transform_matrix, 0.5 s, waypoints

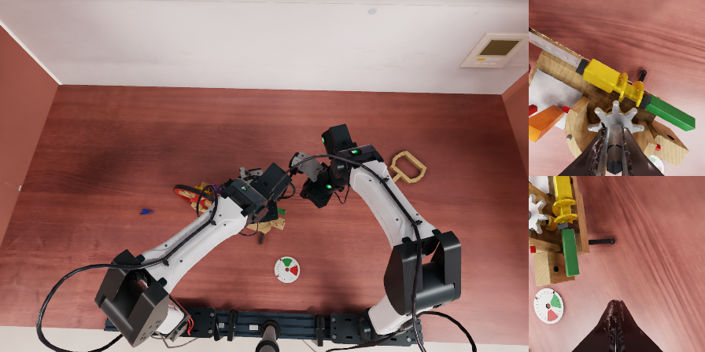R 325 -75 131, -3 45 -89, 84 -47 -26, 0. L 276 48 131, 24 -3 -97, 16 -98 7, 9. Camera 47 17 934, 38 2 -93, 4 -100 -1
right matrix: 0.536 0.844 -0.026 0.325 0.758 -0.467 0.455 -0.075 0.372 -0.263 -0.890 0.131; gripper: 0.000
left matrix: 0.958 0.161 0.239 0.276 0.172 -0.985 -0.026 0.048 0.231 0.066 -0.971 0.131; gripper: 0.009

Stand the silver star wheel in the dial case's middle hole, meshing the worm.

right matrix: 0.534 0.845 -0.026 0.325 0.760 -0.466 0.454 -0.075 0.371 -0.262 -0.891 0.131
left matrix: 0.958 0.161 0.236 0.277 0.171 -0.985 -0.023 0.050 0.228 0.062 -0.972 0.129; gripper: 0.000
